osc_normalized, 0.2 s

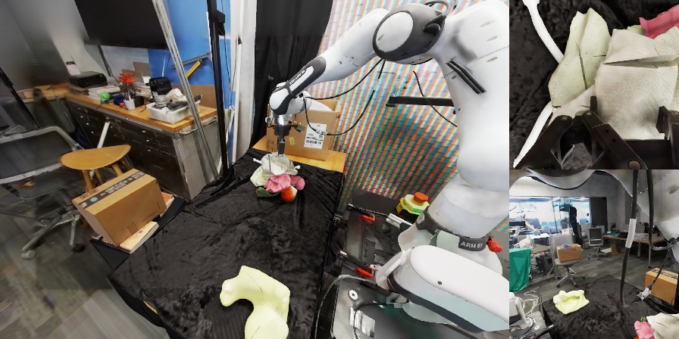R 578 -233 127, -12 22 -97, -43 87 25, 57. Camera 283 538 616, 41 -71 -57, -86 -51 2

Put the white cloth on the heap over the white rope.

[0.000, 0.002, 0.029, 0.008, 0.002, 0.002, -0.99]
